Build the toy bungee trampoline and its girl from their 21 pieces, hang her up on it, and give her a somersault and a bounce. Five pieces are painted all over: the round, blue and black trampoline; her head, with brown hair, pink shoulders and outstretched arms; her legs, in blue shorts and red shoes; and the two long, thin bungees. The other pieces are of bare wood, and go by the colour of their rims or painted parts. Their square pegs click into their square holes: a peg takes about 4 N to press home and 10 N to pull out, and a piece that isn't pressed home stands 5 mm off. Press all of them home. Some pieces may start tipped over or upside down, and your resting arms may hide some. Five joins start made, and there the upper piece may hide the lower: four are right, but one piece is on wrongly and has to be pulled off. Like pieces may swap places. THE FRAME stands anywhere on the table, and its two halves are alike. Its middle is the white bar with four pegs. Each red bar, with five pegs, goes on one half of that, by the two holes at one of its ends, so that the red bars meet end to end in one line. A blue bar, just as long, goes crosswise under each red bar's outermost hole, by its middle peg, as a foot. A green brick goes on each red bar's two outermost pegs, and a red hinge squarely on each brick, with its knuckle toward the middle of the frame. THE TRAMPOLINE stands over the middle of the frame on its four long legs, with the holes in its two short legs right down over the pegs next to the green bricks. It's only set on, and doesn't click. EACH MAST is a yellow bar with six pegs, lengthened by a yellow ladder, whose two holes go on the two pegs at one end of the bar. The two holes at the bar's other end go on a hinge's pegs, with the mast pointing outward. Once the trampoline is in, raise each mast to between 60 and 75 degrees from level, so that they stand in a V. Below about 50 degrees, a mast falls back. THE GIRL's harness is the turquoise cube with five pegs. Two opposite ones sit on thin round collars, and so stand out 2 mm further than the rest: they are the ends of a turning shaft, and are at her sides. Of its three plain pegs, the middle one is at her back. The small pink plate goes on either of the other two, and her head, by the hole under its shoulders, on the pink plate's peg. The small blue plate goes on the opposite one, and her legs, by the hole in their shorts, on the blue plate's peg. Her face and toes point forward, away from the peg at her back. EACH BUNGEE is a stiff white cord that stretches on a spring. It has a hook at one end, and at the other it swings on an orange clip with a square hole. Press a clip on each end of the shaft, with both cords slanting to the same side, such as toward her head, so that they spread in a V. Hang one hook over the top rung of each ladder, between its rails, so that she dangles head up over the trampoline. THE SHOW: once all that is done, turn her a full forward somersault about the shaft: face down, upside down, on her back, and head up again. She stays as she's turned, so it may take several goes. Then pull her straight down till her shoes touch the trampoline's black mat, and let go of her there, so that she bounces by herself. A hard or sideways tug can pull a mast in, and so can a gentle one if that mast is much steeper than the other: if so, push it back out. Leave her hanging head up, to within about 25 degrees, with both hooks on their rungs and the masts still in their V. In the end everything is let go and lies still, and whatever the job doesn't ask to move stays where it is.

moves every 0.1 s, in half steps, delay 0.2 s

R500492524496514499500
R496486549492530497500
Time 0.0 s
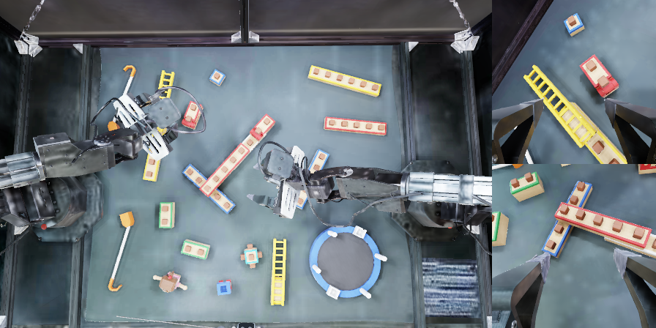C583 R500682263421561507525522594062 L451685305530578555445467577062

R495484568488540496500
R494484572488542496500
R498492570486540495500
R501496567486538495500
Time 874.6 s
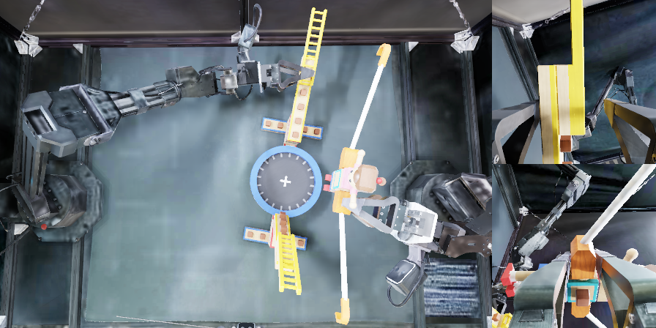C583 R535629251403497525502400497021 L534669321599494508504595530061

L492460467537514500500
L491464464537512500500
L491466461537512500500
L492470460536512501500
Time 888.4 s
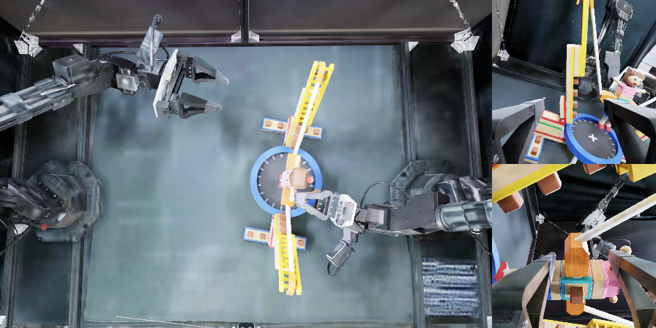C583 R519662254403496522504400496051 L487652304598501482516539591061

R524500490
R520500492
R519500491
R517500490
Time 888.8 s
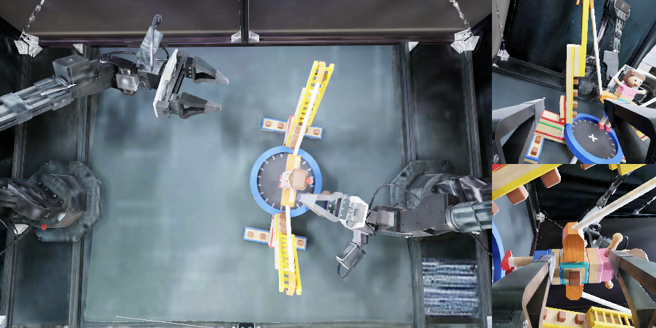C583 R523662253403495522504400497051 L487652304598501482516539591061

R517500490
R513500492
R509502491
R503502492
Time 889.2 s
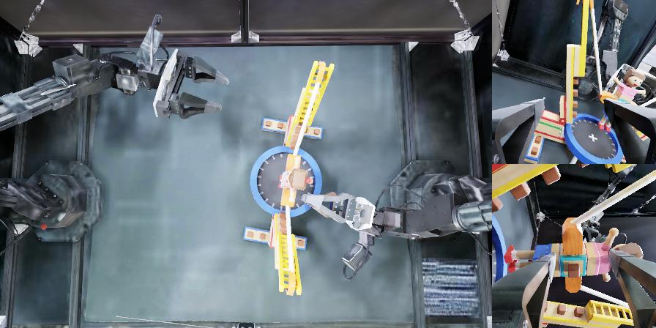C583 R526662253403495522504400497051 L487652304598501482516539591061

R500502493
R501500496
R501500496
R501500496
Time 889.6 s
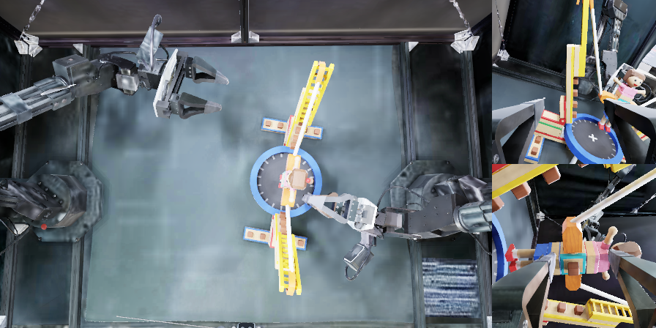C583 R527662252403495522504400497051 L487652304598501482516539591061

R501500496
R499500494
R499502494
R499502494
R514462495500498500500
R525422496497496500500
R541406495487492501500
R547410497478488499500
R551428488470480498500
R554442480465476497500
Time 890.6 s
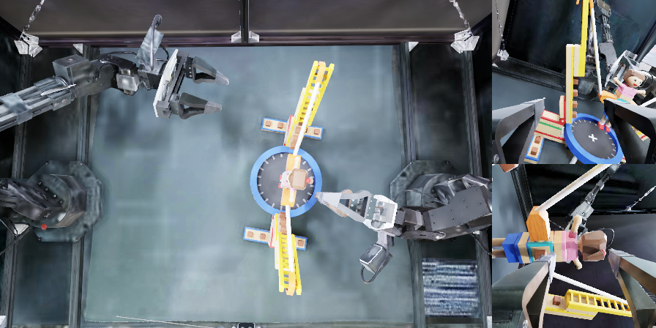C583 R532652253403495522504400498051 L487652304598501482516539591061

R547458470464472499505
R540468462463470500505
R535472456464468501500
R530470455466468503500
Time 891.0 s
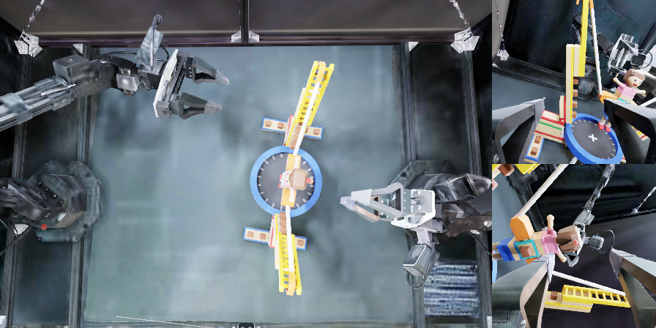C583 R542642252401499512503401516053 L487652304598501482516539591061

R527470453466470503500
R524468450468470504500
R520466445466468505500
R518464449465470507500
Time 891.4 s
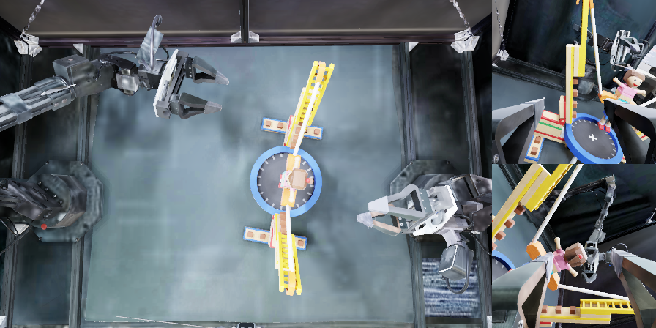C583 R548639246400499495499407537055 L487652304598501482516539591061

R513462455465474507500
R510460455469472509500
R509458457467478511500
R503468472483486510500
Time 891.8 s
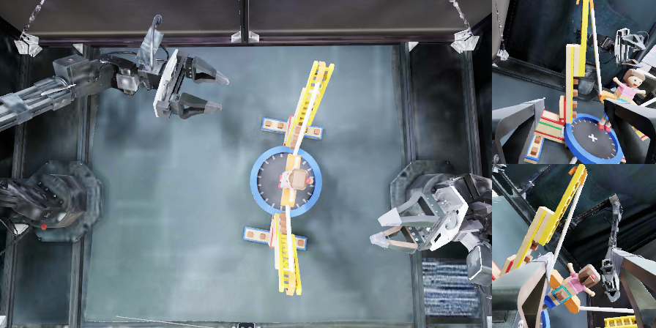C583 R552634237403492479494420560055 L487652304598501482516539591061

R500482483496492505500
R496496492
R494500495
R494500495
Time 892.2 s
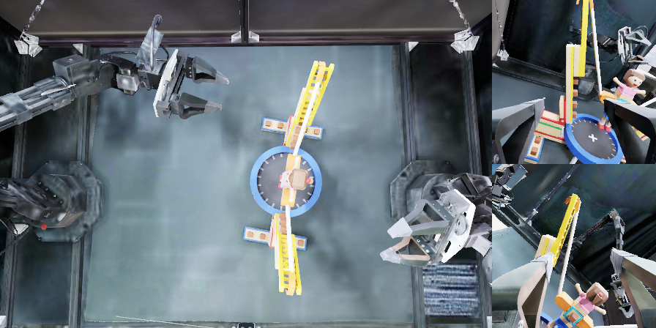C583 R553629233405484473493428569055 L487652304598501482516539591061

R495500494
R494500495
R495500494
R494500495
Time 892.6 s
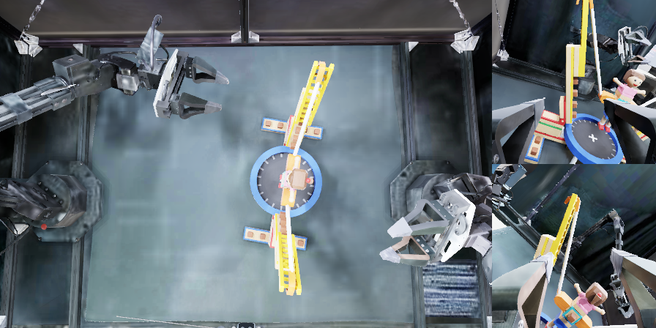C583 R553629233405484473493427568055 L487652304598501482516539591061

R494500495
R494500495
R495500494
R495500494
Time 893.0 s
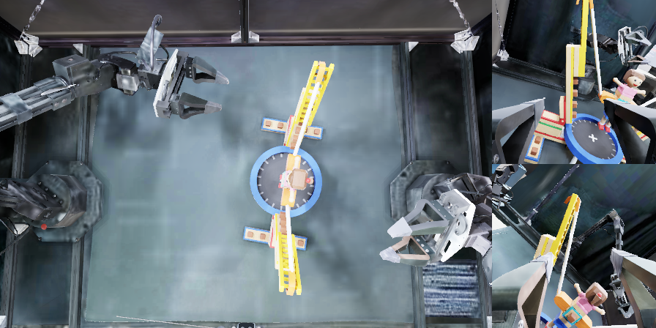C583 R553629233405484473493427568055 L487652304598501482516539591061

R494500495
R494500495
R486488499486500492500
R478476504472500484500
R475472511462504480500
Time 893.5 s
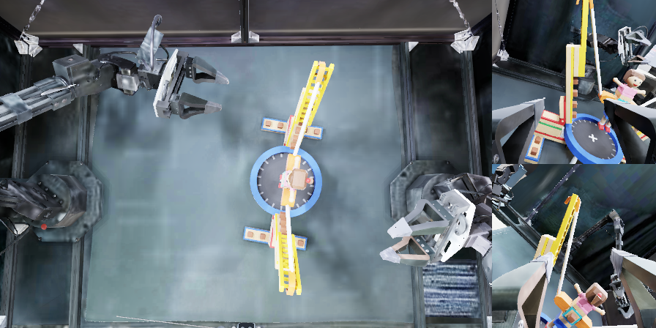C583 R553629233405484473493428569055 L487652304598501482516539591061

R474478516461506479500
R474490518462508477500
R474498518463510476500
R476506520463510476500
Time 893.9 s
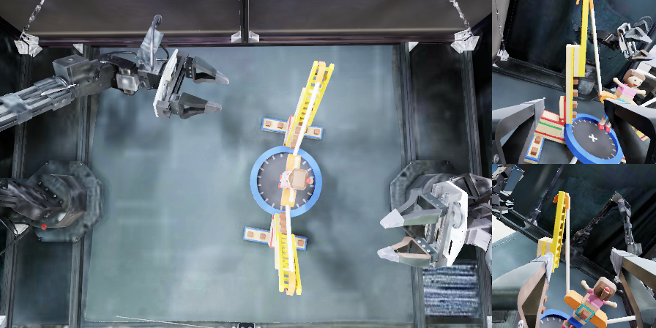C583 R550626236403488478489444582055 L487652304598501482516539591061

R478514516463510473500
R481522516460508473500
R483526513459508475500
R484528518459510478500
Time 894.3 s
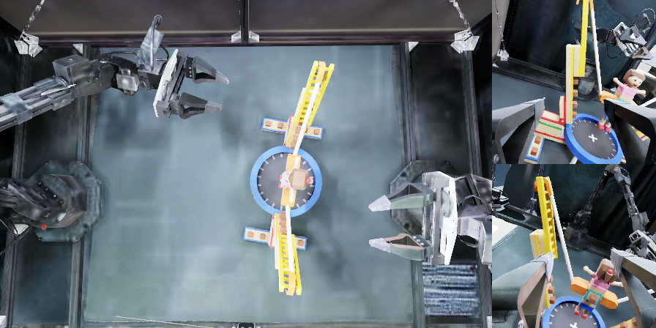C583 R547629242401498489490466593055 L487652304598501482516539591061

R485532521462510480500
R486532529463514486500
R487534535464516491500
R488532543467518498500
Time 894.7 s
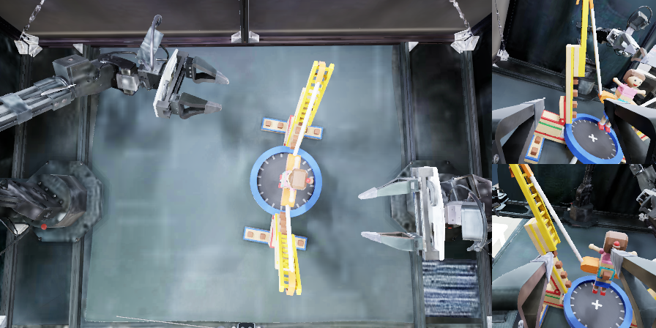C583 R545635246400509496495491599055 L487652304598501482516539591061

R489528549469520505500
R476510537487512518500
R465494517504500522500
R468488506510502520500
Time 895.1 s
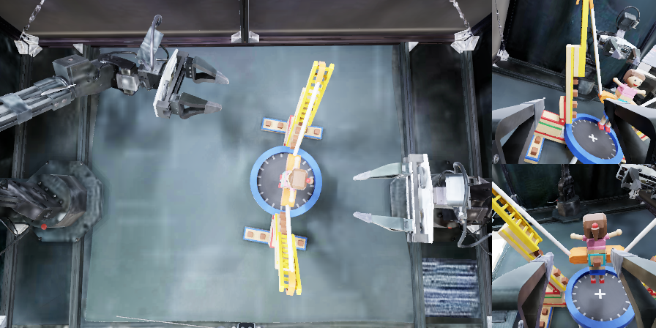C583 R544640255401508507508511599055 L487652304598501482516539591061

R460494503509502521500
R449498505507504525500
R444504509504504525500
R449508512504506525500
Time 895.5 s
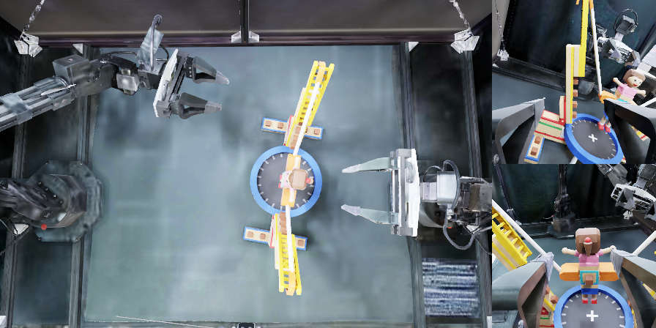C583 R539639257400496508507504600055 L487652304598501482516539591061

R455514511510504524500
R461516509510504524500
R471518506510504524500
R478520506508504526500
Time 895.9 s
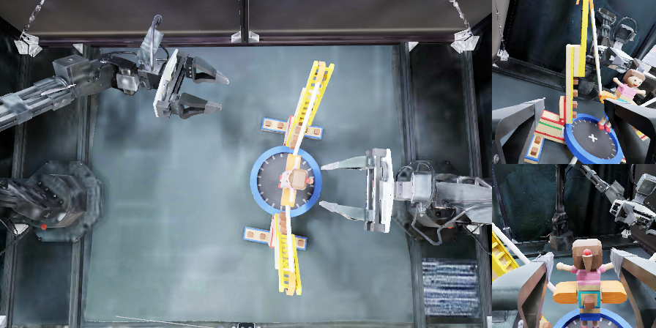C583 R530642259402482509509503600055 L487652304598501482516539591061

R488522503508502526500
R496522502508502526500
R489506502506502519500
R483496503505502511500
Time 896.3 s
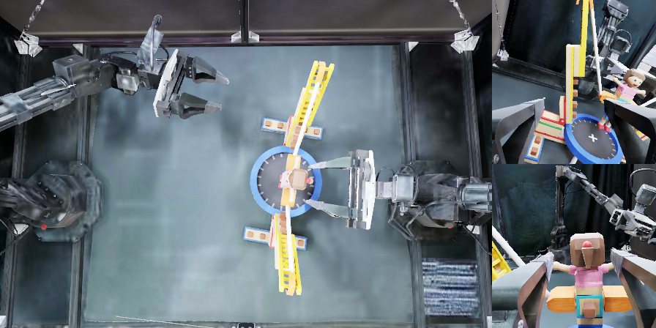C583 R526646260406469510510502600055 L487652304598501482516539591061

R478486504505502506500
R479484502505502504500
R482486504505502504500
R483484503505502504500
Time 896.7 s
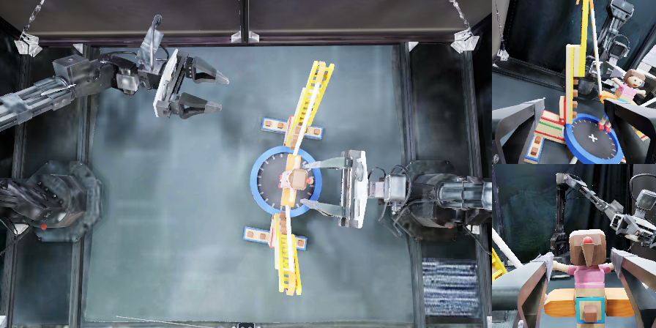C583 R524647260407464509510501600055 L487652304598501482516539591061

R483484503504502505500
R482486501
R486486502
R493490500
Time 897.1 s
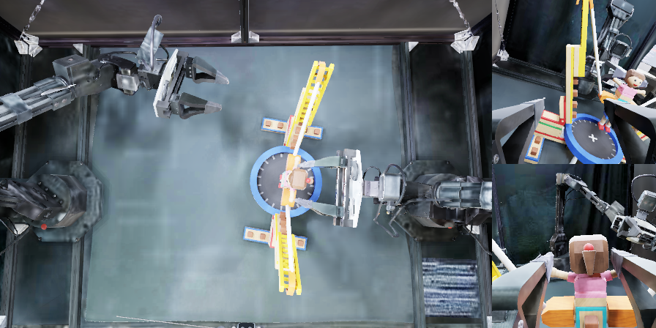C583 R521646260407464509510501600055 L487652304598501482516539591061

R496490499
R498490499
R498490499
R497492500
R497492500
R498490499
R497488500505502504500
R497488500
R498488499504502505500
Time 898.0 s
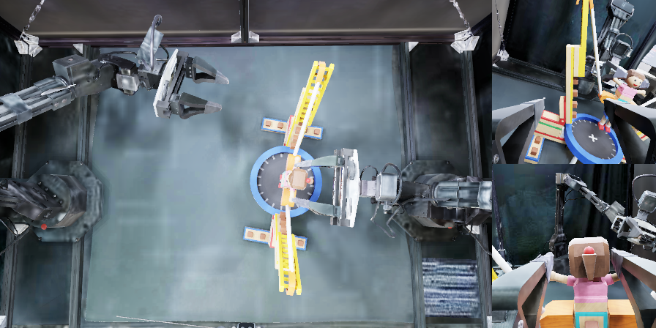C583 R520646261407464509510501600055 L487652304598501482516539591061

R500486500504502505500
R500488500504502505500
R500486500504502505500
R500486497504500505500
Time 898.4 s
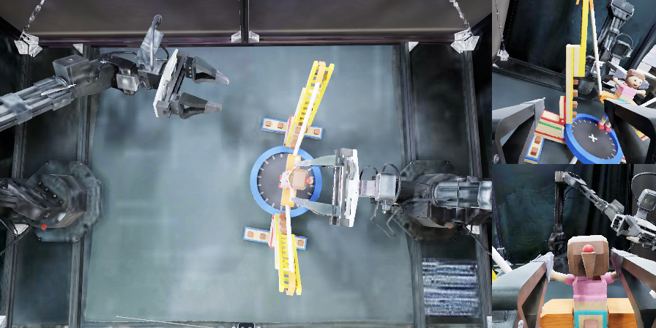C583 R520646261407465510510501599055 L487652304598501482516539591061

R500486497504500505500
R500486497504500505500
R500486500505502506500
R500486500504502505500
R500486500504502505500
R500486500504502505500
R500486500504500505500
R500486497504500505500
R500486500504502505500
R500488500504502505500
R501486498503502507500
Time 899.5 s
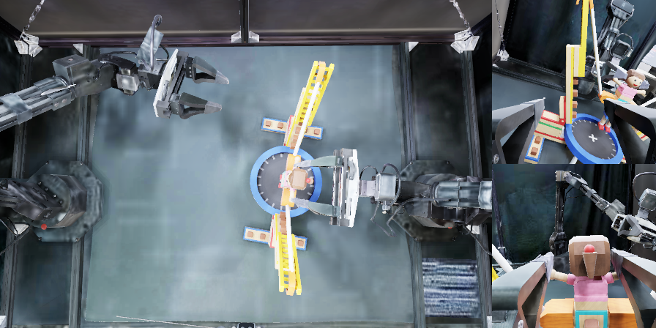C583 R520646261407465509510500600055 L487652304598501482516539591061

R503480502506502509500
R505472504506504512500
R503478502505504511500
R502482501504502508500
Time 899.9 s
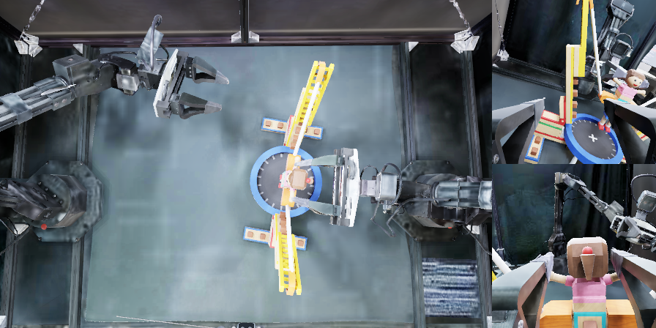C583 R520645261407464510510500599055 L487652304598501482516539591061

R500484500505502506500
R498486499504502505500
R500486500504502505500
R500486500504502505500
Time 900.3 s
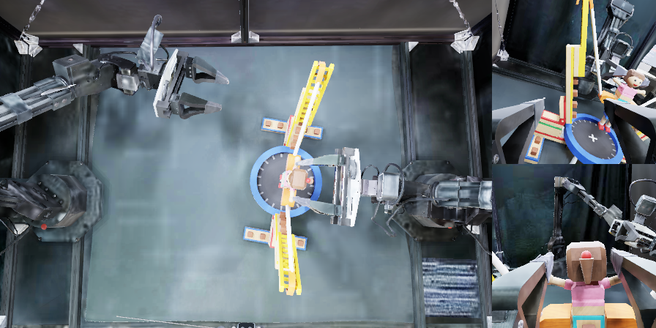C583 R520644261408463510511500599055 L487652304598501482516539591061

R500486500504502505500
R500486497505500506500
R498486499505500506500
R500486500504502505500
R499488502504502505500
R499488502504502505500
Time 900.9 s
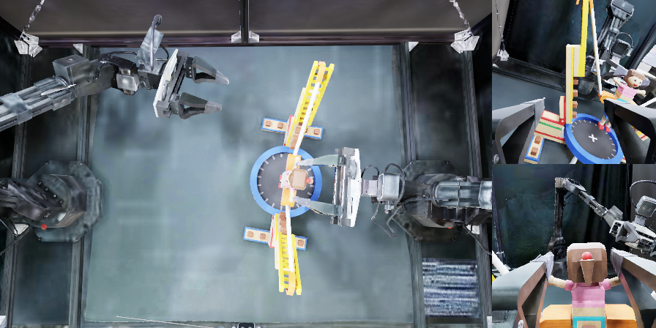C583 R520644261408462510511500599055 L487652304598501482516539591061

R500488500504502505500
R500488500504502505500
R500488500504502505500
R500488500504502505500
R498486499504500505500
R498486499504500505500
R500488500504502505500
R500486500504502505500
R500488500504502505500
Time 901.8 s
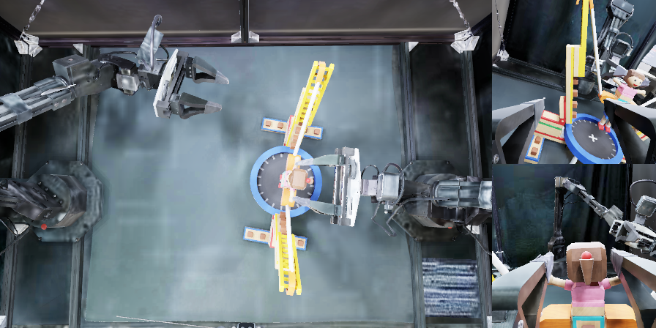C583 R520644261408463510511500599055 L487652304598501482516539591061

R500488500504502505500
R500486500504502505500
R501486498504502505500
R498486499504502505500
R500486497504500505500
R500486497504500505500
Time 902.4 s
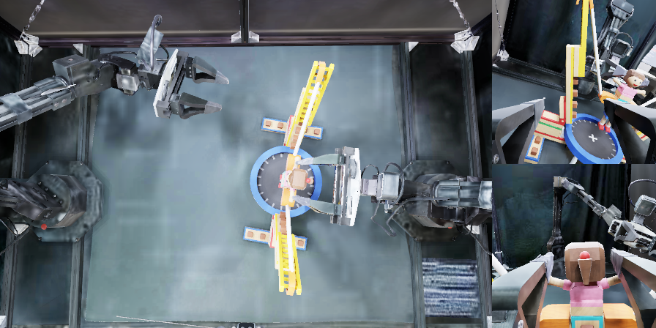C583 R520644262408463511511500599055 L487652304598501482516539591061

R501486498505500506500
R501486498505502506500
R500486500503502507500
R500486500503502507500
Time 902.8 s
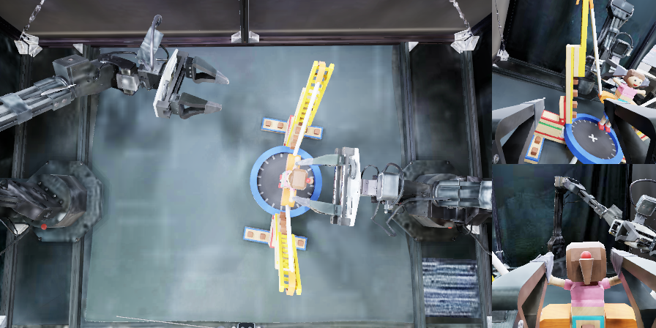C583 R520644261408463510511500599055 L487652304598501482516539591061

R498488499504502505500
R498490499
R498490499
R500490497
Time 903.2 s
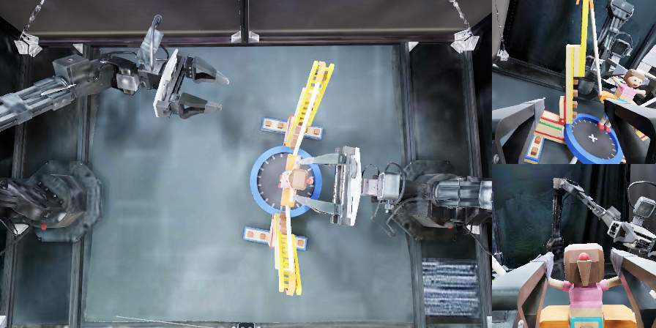C583 R521644262408462511512500599055 L487652304598501482516539591061

R500490497
R500490497504500505495
R500490497504500505495
R498490496504500505494
R498492496503500502494
R498490499502500504494
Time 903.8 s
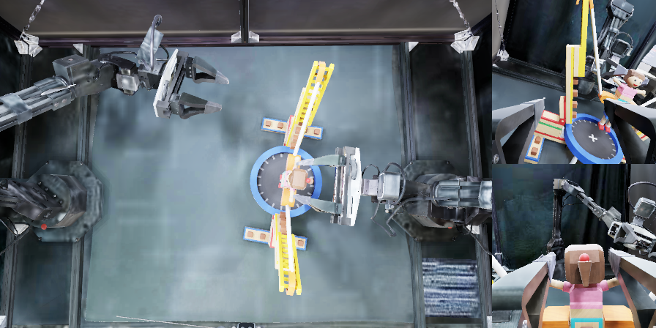C583 R521644262408462510511500599051 L487652304598501482516539591061

R498490499502500504494
R500488497504500505494
R500488497504502505494
R500488500504502505494
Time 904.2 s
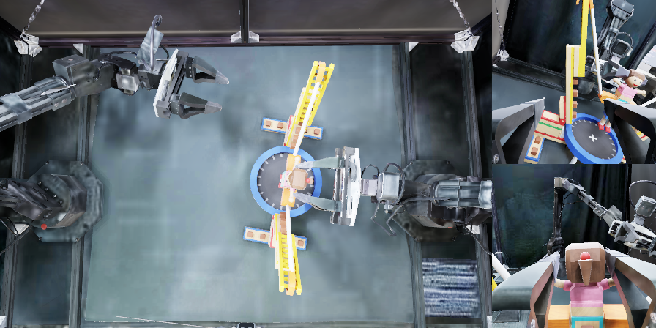C583 R520644261408462510511500599042 L487652304598501482516539591061

R498488499504502505494
R500488497504500505494
R500488497504500505494
R500488497504500505495
